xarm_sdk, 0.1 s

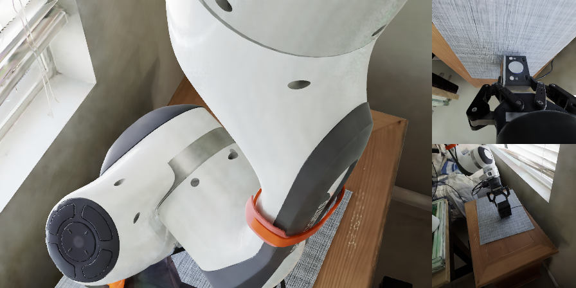R 437 -2 92, -1 -61 -80, 100 -2 0, 74. Camera 278 353 748, 20 -57 -80, -94 -33 0
arm.set_servo_cartesian([436.6, -2.3, 91.9, -180.0, 37.3, 88.9])
arm.set_gripper_position(718)

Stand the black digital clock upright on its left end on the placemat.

arm.set_servo_cartesian([437.5, -4.5, 93.0, -180.0, 38.1, 89.2])
arm.set_gripper_position(323)
